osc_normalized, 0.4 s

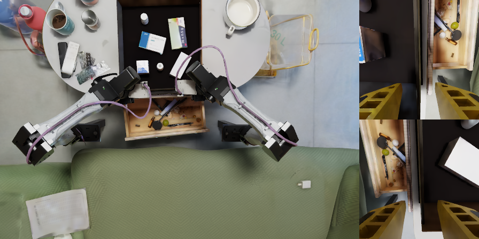R 200 -127 99, 3 24 -97, 100 5 4, 42. L 185 131 89, 5 -22 -97, -100 -7 -3, 41. Camera 151 2 1101, -8 -7 -99, 1 -100 7

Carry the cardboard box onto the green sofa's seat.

[0.005, 0.031, -0.113, 0.000, 0.000, 0.000, 0.14, 0.007, -0.031, -0.110, 0.005, -0.001, -0.005, 0.15]
